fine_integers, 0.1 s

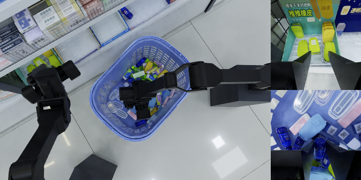R 184 26 39, -10 18 -98, 91 -39 -16, 22. L 431 256 355, 82 5 -58, 3 -100 -4, 38. Camera 121 85 1058, 13 -8 -99, -53 -85 0
18392,2632,3888,-24558,-16042,-260,2177,43057,25632,35457,-27407,-167,-14206,3818

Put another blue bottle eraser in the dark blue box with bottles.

18369,2638,3889,-24552,-16065,-280,1395,39020,24051,36861,-28505,1899,-13242,3947
